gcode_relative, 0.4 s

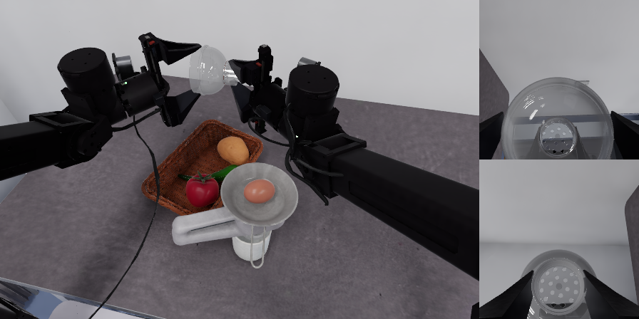R 433 30 330, 69 72 2, 2 0 -100, 40. L 434 98 330, 73 -69 2, -3 0 100, 84. Camera -24 -58 631, 65 11 -75, 17 -99 0

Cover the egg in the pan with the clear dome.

T1 G91 G1 X0.0 Y0.0 Z-1.1 A0.0 B0.0 C0.0 S0.0
T2 G91 G1 X-9.7 Y8.9 Z-2.0 A0.0 B0.0 C0.0 S87.8
